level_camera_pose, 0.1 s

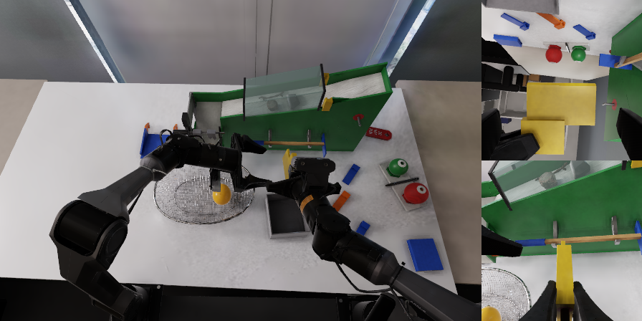R 116 627 294, -12 55 83, 98 18 2, 12. L 39 664 325, 90 44 1, -6 10 99, 95. Camera 875, -2 89 46, 100 2 0
R529657324488555583598518502012 L510666331590544501494510599095

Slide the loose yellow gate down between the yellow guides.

R535649325491553584599515501000
